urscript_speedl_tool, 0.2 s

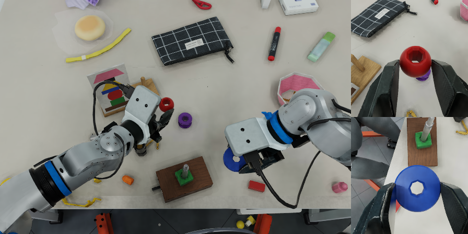R 118 509 163, -48 86 -16, -32 0 95, 50. L -26 532 282, 53 44 73, 81 1 -59, 33. Camera 671, 0 90 44, 100 0 0

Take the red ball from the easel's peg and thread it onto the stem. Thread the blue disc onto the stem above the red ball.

speedl(in_tool([-0.008, -0.005, 0.003, 0.02, 0.02, 0.04]), a=5) # right
rq_move(124) # right
speedl(in_tool([-0.009, 0.141, -0.095, -0.87, -0.02, 0.41]), a=5) # left
rq_move(255) # left
